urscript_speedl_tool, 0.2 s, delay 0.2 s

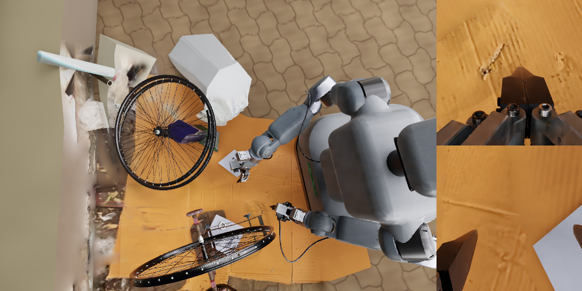R 87 1468 102, -35 86 -36, -26 28 92, 75. L 262 1444 -52, -53 83 20, 36 1 93, 0. Camera 1532, 0 98 17, 100 0 0

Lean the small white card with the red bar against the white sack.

speedl(in_tool([-0.017, 0.087, -0.017, -0.40, -0.29, 0.76]), a=5) # right
rq_move(65) # right
speedl(in_tool([0.159, 0.106, 0.171, -0.11, 0.26, 0.12]), a=5) # left
rq_move(255) # left
